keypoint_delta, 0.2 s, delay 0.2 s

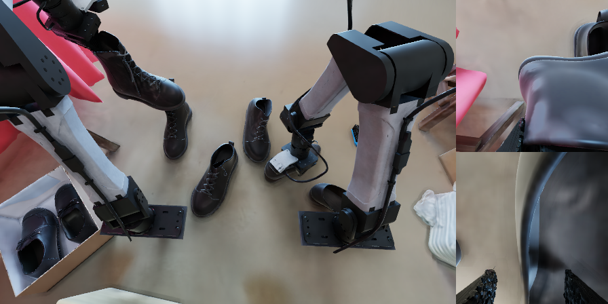R 213 663 276, 11 97 -20, -48 23 85, 50. L -365 334 496, -3 96 28, 94 12 -31, 9. Camera 705, -4 89 46, 100 4 0

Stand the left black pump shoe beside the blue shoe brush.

R501501500480510536521490465 L494516501499501496535498512
